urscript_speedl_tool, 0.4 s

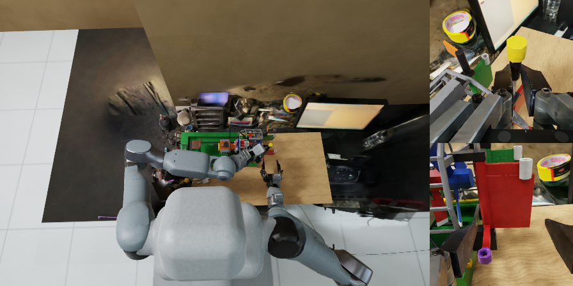R 282 1209 268, 1 25 97, 100 0 -1, 70. L 249 1085 311, 75 48 46, 51 1 -86, 10. Camera 1460, -1 96 29, 100 1 0

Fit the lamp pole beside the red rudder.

speedl(in_tool([0.000, 0.000, 0.000, 0.00, 0.00, 0.00]), a=5) # right
rq_move(77) # right
speedl(in_tool([-0.019, 0.000, 0.012, 0.00, 0.00, 0.00]), a=5) # left
rq_move(255) # left
